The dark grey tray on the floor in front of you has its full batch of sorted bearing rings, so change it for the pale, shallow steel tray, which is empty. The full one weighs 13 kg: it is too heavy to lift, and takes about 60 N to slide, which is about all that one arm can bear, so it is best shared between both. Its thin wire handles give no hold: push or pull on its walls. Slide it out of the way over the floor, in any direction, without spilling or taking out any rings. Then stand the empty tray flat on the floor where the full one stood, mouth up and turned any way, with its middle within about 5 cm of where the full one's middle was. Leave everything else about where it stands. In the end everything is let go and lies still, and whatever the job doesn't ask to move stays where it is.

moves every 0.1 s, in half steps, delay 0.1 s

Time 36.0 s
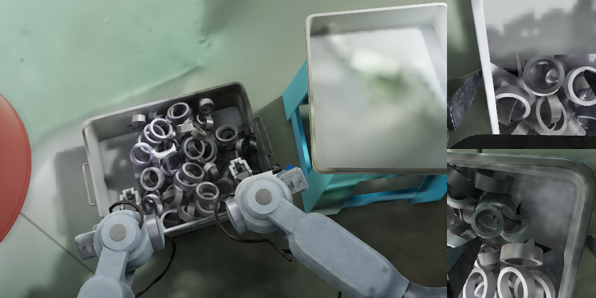C569 R512773334494593535539535415094e586700250 L454773317493595532475468591094e441698203

R500500500500500500500 L500500500500500500500
L502506504
L503508488
L503506488
L503502494
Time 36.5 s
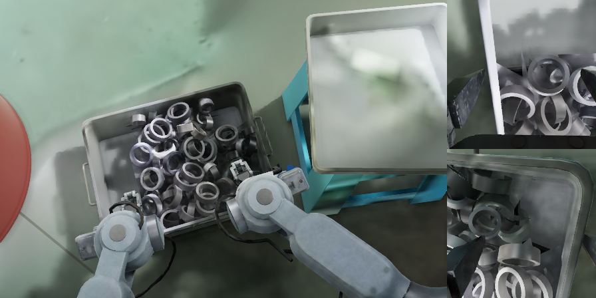C569 R512773334494593535539535415091e587700250 L454773315493595532475467591090e441698203

L502502496
L501504494
L501504494
R498490516504500500500 L495498510504498500500
R495482530508498501500 L489490527508496503500
R494476540512498501500 L487486529508496503500
R493468548514500501500 L485480533510498505500
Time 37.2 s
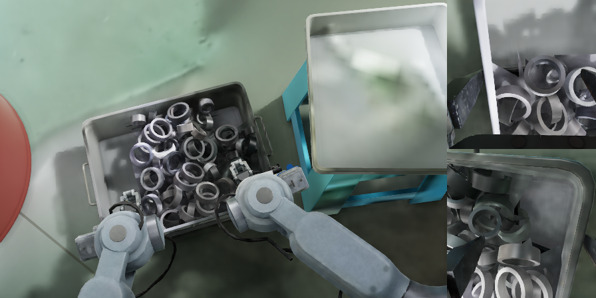C569 R512773334494594535540534415092e587700251 L454773316492594533473466590091e441698203

R490468565516500504500 L479480552510500505500
R484466583518502506500 L473478572512500505500
R479464596518502506500 L470476585514500505500
R500500500500500500490 L500500500500500500500
R500500500500500500493 L500500500500500500500
